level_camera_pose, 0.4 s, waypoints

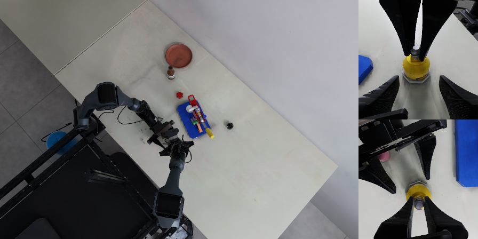R -21 1275 217, -9 97 24, 95 1 33, 18. L -54 1309 246, 57 52 -64, -75 -1 -67, 68. Camera 1337, 0 96 27, 100 0 0
R495819304491597524595501533018 L487827312557552436425499433068

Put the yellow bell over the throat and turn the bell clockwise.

R495814304491597523594501533003 L487825312558550436426500433067
